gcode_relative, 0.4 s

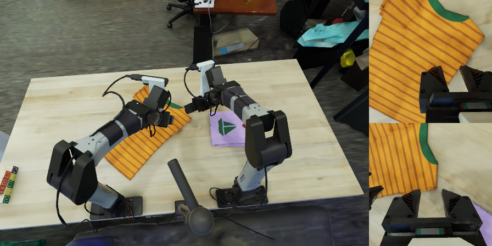R 381 -90 84, 31 47 -83, 49 -83 -28, 47. L 331 55 107, 46 -9 -88, -26 -96 -3, 39. Camera -112 -20 851, 48 -3 -87, -8 -100 -1

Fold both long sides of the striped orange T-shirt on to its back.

T1 G91 G1 X24.0 Y39.6 Z-5.6 A-2.9 B-1.5 C3.5 S48.1
T2 G91 G1 X-24.6 Y8.7 Z-4.4 A1.2 B3.0 C-7.0 S38.8
